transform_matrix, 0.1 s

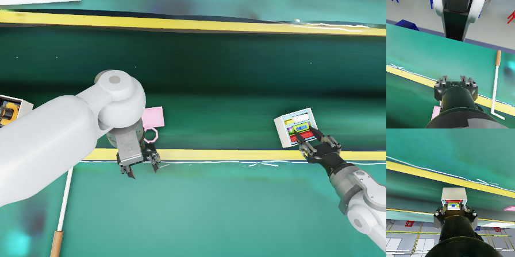R 532 -357 59, 67 19 -72, -28 96 -1, 43. L 411 93 94, -47 -11 -88, -29 96 4, 54. Camera 430 12 868, 13 -6 -99, 0 -100 6
right matrix: -0.688 -0.276 0.671 0.532 -0.205 0.961 0.185 -0.357 -0.696 -0.010 -0.718 0.059; gripper: 0.043
left matrix: -0.834 -0.290 -0.469 0.411 -0.273 0.956 -0.106 0.093 0.479 0.039 -0.877 0.094; gripper: 0.054

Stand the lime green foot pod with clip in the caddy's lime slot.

right gripper: 0.056
left matrix: -0.834 -0.289 -0.470 0.411 -0.271 0.957 -0.107 0.093 0.481 0.038 -0.876 0.094
